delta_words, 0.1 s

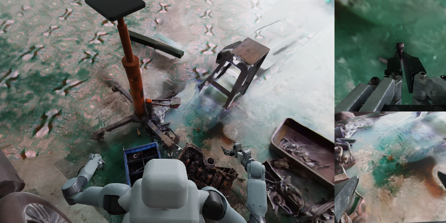R 468 1236 501, -27 58 77, 94 -3 35, 101. L -572 1611 429, -13 99 10, 64 1 77, 6. Camera 1631, 1 84 54, 100 -1 0

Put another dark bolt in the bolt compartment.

L right 4 up 38 away 1 tipaway 0 close 6
